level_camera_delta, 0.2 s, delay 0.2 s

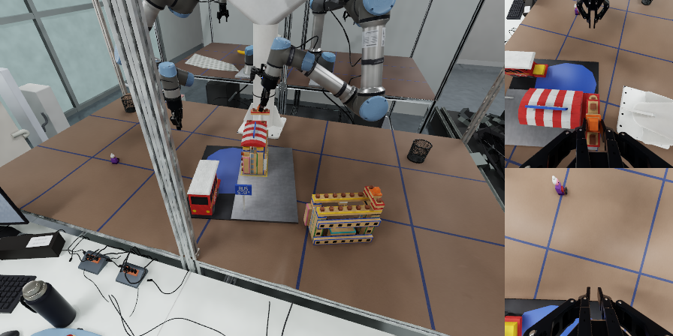R -387 687 1208, 0 100 1, 8 -1 100, 20. L 43 571 1191, -26 97 1, 5 0 100, 31. Camera 842, 0 62 78, 100 0 0

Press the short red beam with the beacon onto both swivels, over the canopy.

R500500500500500500501 L479531505500502500470
